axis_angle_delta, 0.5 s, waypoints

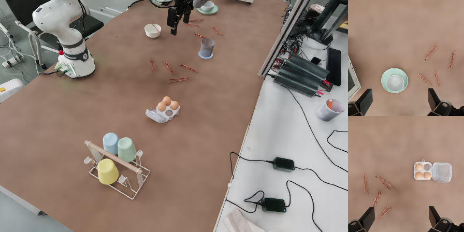R 573 -471 436, -1 5 -100, -9 -99 -5, 88. L 575 497 492, -5 -1 -100, -5 -100 1, 88. Camera 848 -1139 871, -21 54 -82, 89 44 6

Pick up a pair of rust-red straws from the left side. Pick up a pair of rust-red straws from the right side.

right position: -0.7 2.4 -3.1; rotation: -0.99 -0.09 0.04 0.4; gripper: 3.6
left position: -1.3 -1.6 -3.6; rotation: 0.08 -0.06 0.99 1.6; gripper: 3.6
